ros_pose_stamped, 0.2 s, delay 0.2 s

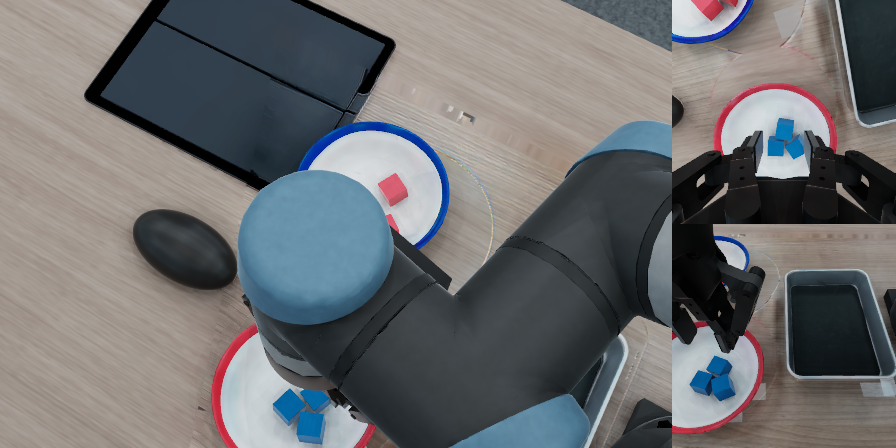R 308 66 83, 0 0 -100, -98 22 0, 38. Camera 220 190 765, 19 -32 -93, -86 -51 0
pose: {position: {x: 0.3079, y: 0.0665, z: 0.0827}, orientation: {x: -0.626, y: 0.780, z: 0.001, w: 0.001}}
gripper: {position: 0.0377}

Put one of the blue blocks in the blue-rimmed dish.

pose: {position: {x: 0.3055, y: 0.0673, z: 0.0752}, orientation: {x: -0.621, y: 0.784, z: 0.003, w: -0.002}}
